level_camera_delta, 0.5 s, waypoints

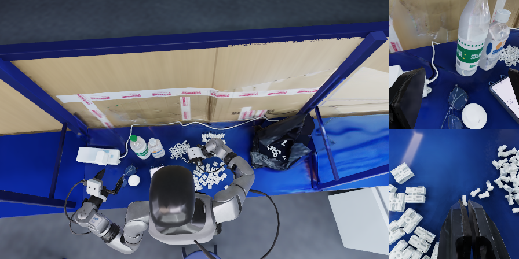R -27 1007 273, -68 69 -25, -33 2 94, 4. L -334 844 174, 30 29 91, 95 -4 -30, 80. Camera 1026, 0 91 40, 100 0 0

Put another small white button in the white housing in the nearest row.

R508467510538452479496 L500500500
